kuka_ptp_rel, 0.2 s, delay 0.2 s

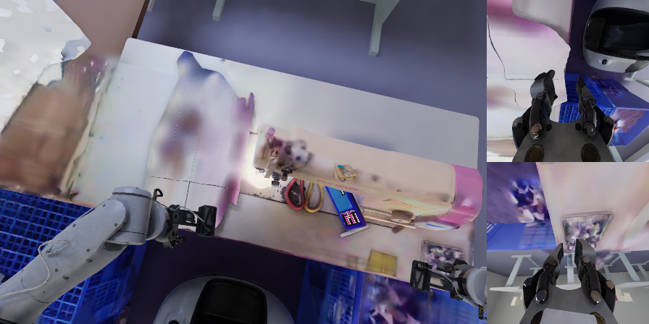R joints -130 11 108 -101 -58 -50 36, 326 -499 58, 4 -15 -99, 100 -2 5, 21. L joints 72 -39 -64 -119 30 -43 -83, 291 209 77, -1 -30 -95, -99 -15 5, 37. Camera 297 90 916, 24 1 -97, 22 -97 5

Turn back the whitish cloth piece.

R: PTP_REL {A1 1.14, A2 0.71, A3 -1.75, A4 0.26, A5 0.58, A6 0.71, A7 -1.00}
R: GRIP(20.8)
L: PTP_REL {A1 -0.62, A2 0.87, A3 0.87, A4 -0.09, A5 0.15, A6 0.50, A7 0.98}
L: GRIP(36.0)
